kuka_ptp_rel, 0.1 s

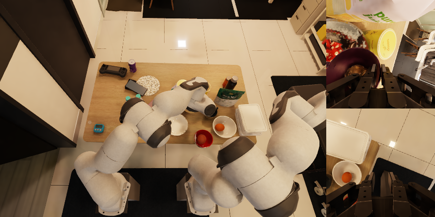R joints -37 -17 -20 -137 -6 121 -30, 242 -635 364, 1 -1 -100, -93 -37 0, 26. L joints -49 43 3 -95 77 142 98, 588 -234 173, 76 12 -64, 61 25 76, 9. Camera -97 -11 1257, 45 -2 -89, 0 -100 2

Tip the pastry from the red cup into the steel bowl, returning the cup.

R: GRIP(26.2)
L: PTP_REL {A1 -2.17, A2 0.18, A3 1.88, A4 -1.36, A5 5.71, A6 -0.40, A7 -8.67}
L: GRIP(0.0)
